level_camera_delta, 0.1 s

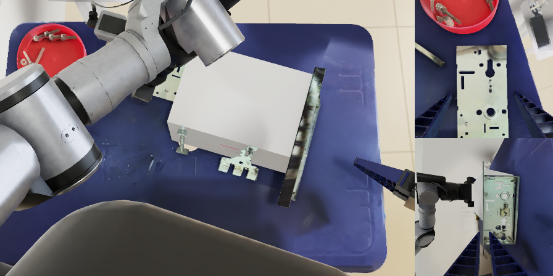R 239 792 150, -80 25 54, 26 96 -5, 17. L -117 881 350, -42 90 13, 28 -1 96, 103. Camera 906, 0 97 23, 100 0 0

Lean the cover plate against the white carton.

R500500500500500500501 L501503500500500500501
